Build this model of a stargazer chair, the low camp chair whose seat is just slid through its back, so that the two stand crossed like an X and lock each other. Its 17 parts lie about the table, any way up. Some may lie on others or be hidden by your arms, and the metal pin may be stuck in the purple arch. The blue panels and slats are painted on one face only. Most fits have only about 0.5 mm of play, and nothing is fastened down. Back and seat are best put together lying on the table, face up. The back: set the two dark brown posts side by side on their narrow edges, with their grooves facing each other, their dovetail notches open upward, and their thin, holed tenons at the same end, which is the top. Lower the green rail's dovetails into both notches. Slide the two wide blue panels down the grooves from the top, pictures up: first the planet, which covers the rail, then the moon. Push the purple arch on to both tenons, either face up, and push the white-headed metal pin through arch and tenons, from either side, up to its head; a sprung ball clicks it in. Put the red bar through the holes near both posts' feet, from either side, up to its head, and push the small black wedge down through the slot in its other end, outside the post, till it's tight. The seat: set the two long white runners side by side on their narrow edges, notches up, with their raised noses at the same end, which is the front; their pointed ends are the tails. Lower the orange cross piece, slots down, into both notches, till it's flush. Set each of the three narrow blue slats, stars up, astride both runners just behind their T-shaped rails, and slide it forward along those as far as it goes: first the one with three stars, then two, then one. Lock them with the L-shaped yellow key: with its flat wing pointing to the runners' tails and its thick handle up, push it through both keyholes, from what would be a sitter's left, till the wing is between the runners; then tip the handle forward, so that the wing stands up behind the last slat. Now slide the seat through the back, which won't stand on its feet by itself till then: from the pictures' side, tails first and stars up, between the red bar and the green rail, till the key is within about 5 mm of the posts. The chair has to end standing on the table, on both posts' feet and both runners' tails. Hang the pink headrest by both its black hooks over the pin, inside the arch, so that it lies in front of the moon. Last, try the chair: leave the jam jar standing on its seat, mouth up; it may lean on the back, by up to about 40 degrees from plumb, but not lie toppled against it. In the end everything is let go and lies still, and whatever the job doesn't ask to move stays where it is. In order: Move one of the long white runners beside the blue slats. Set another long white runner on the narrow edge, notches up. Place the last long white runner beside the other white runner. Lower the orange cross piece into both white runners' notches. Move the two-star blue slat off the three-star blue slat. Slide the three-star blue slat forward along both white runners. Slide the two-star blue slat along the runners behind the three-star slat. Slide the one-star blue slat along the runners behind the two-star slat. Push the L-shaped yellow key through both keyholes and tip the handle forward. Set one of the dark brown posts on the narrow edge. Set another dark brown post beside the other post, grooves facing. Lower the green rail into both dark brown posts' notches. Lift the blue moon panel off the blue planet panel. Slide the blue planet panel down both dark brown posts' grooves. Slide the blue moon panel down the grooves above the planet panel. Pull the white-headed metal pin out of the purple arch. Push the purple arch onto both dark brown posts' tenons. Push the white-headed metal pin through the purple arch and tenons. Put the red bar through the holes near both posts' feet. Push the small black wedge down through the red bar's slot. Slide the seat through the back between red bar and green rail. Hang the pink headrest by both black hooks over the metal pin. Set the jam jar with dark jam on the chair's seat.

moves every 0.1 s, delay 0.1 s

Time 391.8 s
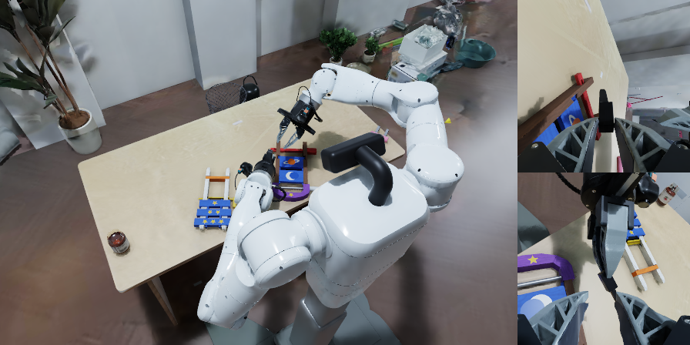C551 R521733465446571455416459537024e612668441 L512742459522539589532410531013e477726325

R506506510502503501500 L501503510502513530490
R507507510501503501500 L501503510502513530490
R507507509501503500500 L499503510502513530490
R506507510502503500500 L500503510502514529490
R506507510502502501500 L499503510502514529490e490491520
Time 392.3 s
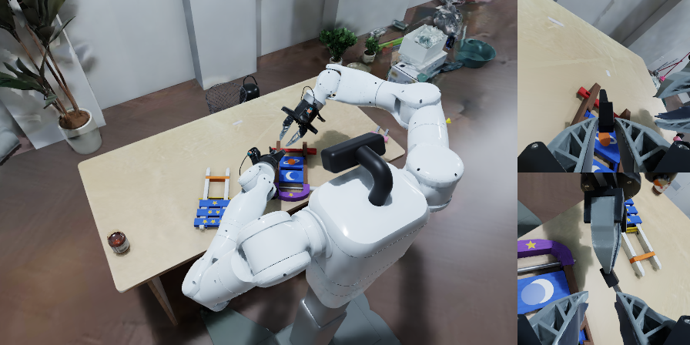C551 R523735470442571460419457540024e613669440 L513743464520547586579441514013e468720336

R507507510501502501500 L499503510502515529490e491490520
R507507510501503501500 L501502510501515528490
R506507510502503501500 L500502511501516528490
R506507509502503500500 L499502511501516528490
R506507509501503500500 L497503511501516528490
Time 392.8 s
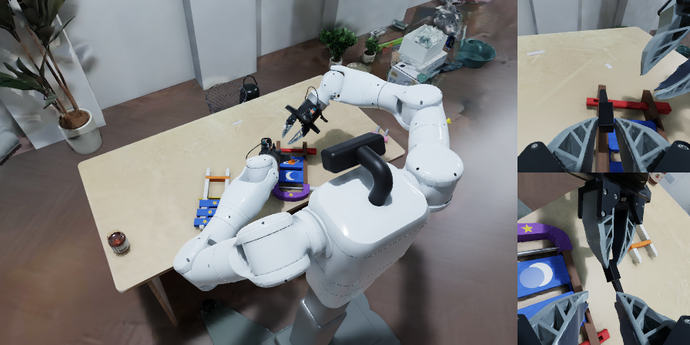C551 R525738475439572465422454541024e615670440 L514745468518555582598489486013e462713347

R506507510501503501500 L499502510501517527490
R507507510502503501500 L497502510501518528490
R507507510502503500500 L497502511501518528490
R506507509501503501500 L496502511501518527490e492473526
R506507509501503501500 L498501511500518526490
